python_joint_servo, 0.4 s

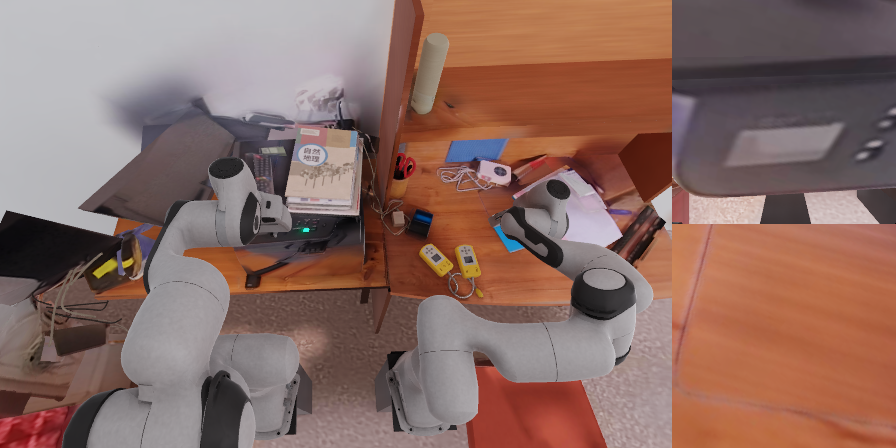R joints -92 73 57 -101 -70 137 22, 517 -617 15, 23 7 -97, 31 -95 0, 52. L joints 0 -38 0 -159 0 121 45, 328 220 306, 0 0 -100, -1 -100 0, 78. Camera -131 -1 1153, 49 1 -87, -2 -100 -2
right.servo_j([-1.614, 1.266, 1.000, -1.762, -1.224, 2.393, 0.391])
right.gripper.move(0.052)
left.servo_j([0.001, -0.667, -0.005, -2.781, 0.003, 2.111, 0.791])
left.gripper.move(0.078)

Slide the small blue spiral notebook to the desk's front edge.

right.servo_j([-1.768, 1.235, 1.007, -1.873, -1.225, 2.406, 0.271])
right.gripper.move(0.053)
